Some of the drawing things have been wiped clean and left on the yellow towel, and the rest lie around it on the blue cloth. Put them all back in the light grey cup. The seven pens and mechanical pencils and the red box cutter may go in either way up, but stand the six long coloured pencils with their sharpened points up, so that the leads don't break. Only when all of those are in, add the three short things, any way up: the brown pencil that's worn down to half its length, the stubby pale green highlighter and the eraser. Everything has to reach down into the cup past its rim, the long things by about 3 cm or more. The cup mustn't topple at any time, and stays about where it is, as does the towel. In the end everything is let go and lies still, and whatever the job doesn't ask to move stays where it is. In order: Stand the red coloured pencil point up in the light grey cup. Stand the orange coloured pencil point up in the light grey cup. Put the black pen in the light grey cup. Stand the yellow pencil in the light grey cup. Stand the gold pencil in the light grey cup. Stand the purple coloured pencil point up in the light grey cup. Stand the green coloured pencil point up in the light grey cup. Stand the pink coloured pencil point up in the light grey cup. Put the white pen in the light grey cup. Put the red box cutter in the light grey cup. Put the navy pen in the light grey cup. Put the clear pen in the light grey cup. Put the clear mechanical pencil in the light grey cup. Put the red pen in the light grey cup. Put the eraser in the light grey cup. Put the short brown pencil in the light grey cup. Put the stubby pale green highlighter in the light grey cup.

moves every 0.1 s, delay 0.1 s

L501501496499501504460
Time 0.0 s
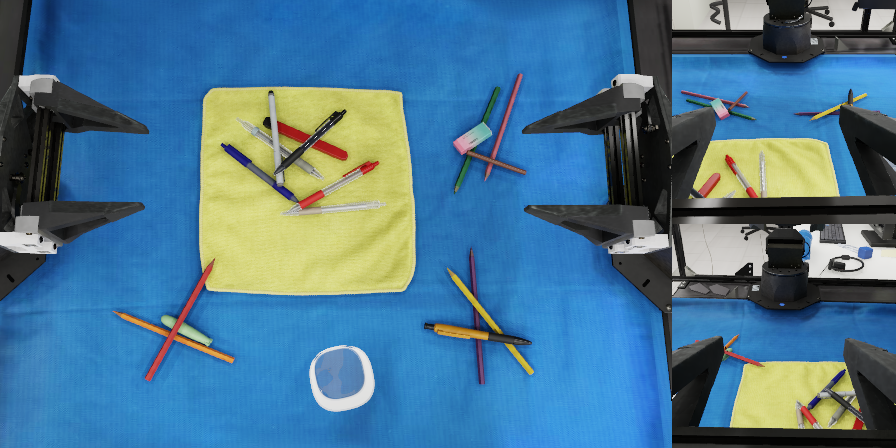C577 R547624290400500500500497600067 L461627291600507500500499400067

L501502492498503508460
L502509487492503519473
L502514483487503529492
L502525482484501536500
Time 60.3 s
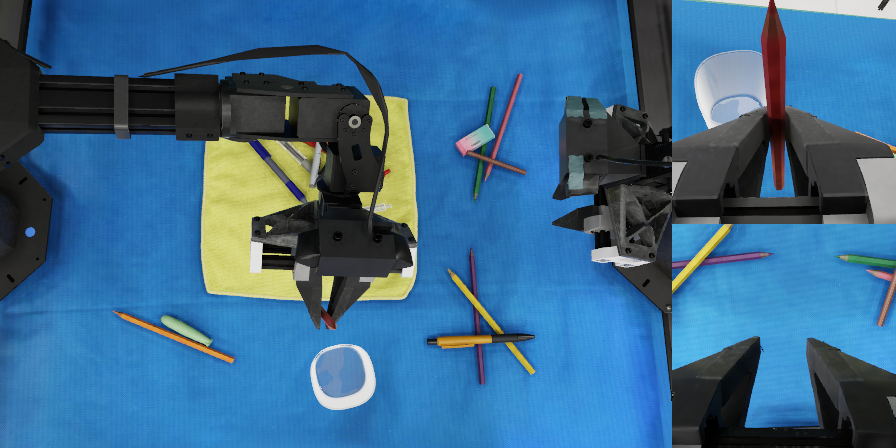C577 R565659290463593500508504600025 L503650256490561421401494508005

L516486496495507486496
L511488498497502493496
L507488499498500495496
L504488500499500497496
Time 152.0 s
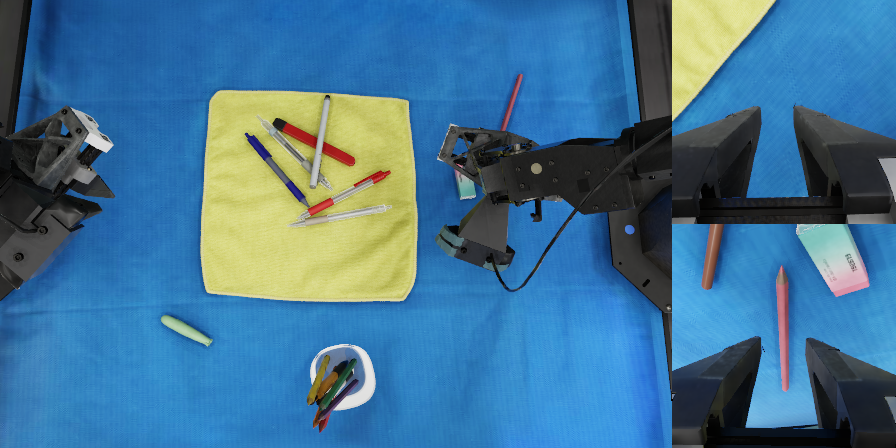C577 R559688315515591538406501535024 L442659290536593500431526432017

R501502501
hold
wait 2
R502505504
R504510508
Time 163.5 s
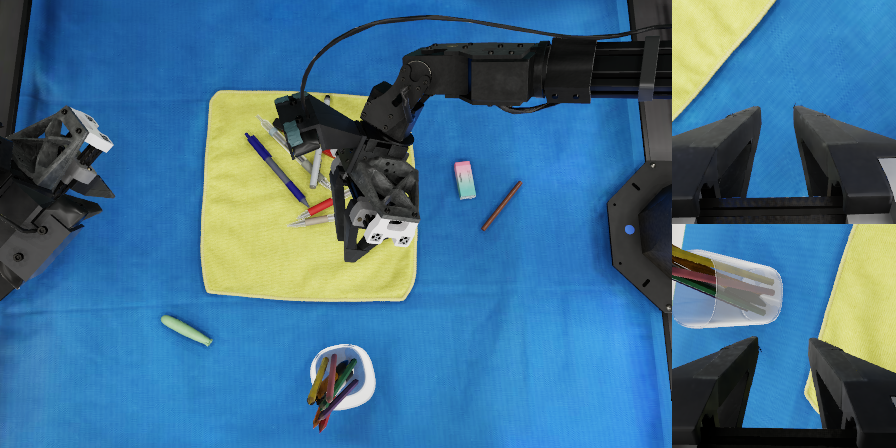C577 R506663285469575442493559581027 L442659290536593500431526432017

R493517567500539467500
R492519566502541468500
R492519565503543469500
R492521562504545470500
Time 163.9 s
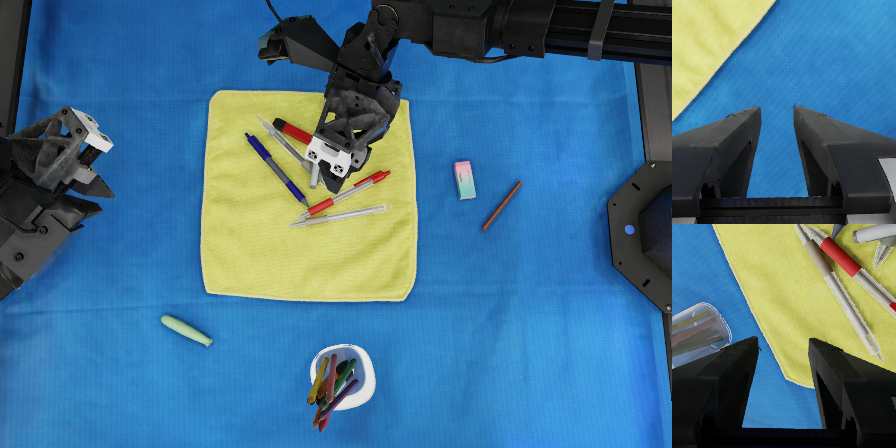C577 R504670306478587456557548567027 L442659290536593500431526432017

R492522559506547471500
R493520551507545475500
R494519544508542479500
R496516537508536483500
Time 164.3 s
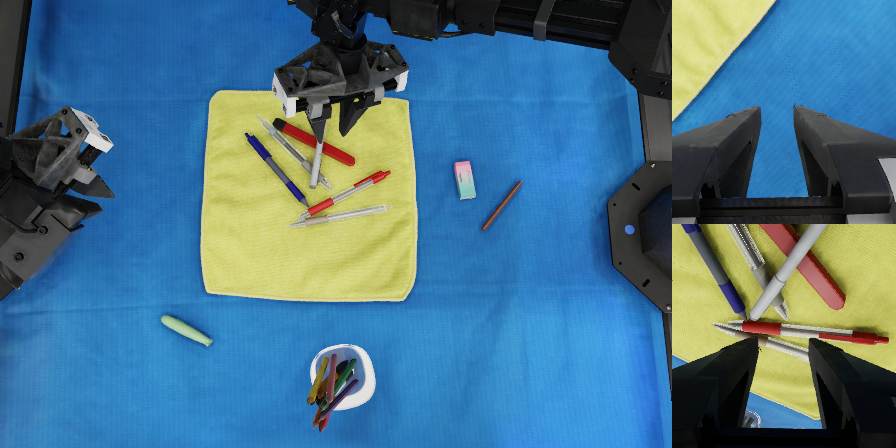C577 R502679323490595471596517523027 L442659290536593500431526432017

R496515533508532486500
R497513528507524490500
R497513525506518494500
R497509520505510497500
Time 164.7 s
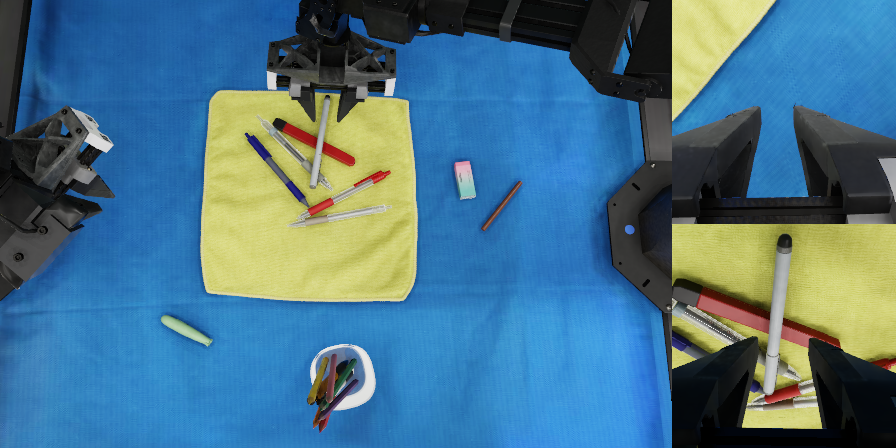C577 R501686330497598479600501492027 L442659290536593500431526432017

R498507517503506499500
R498501512502503501500
R498498510502502501500
R498496508
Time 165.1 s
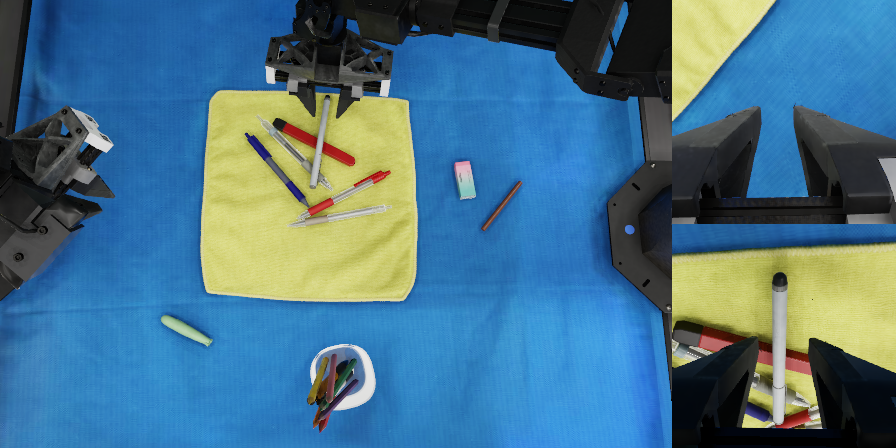C577 R501688333498598480599499488027 L442659290536593500431526432017

R498496507
R498496507
R499496507
R499497506
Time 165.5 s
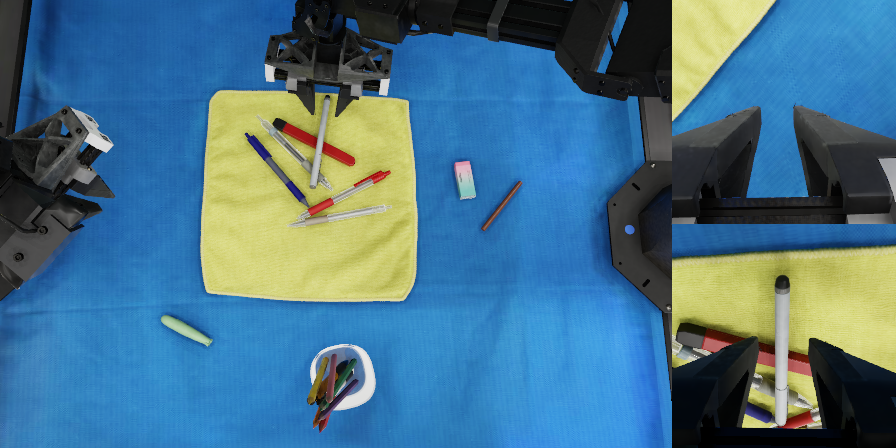C577 R500688333498598481599500488027 L442659290536593500431526432017

R500498505
R499498503
R499498501
R499498500
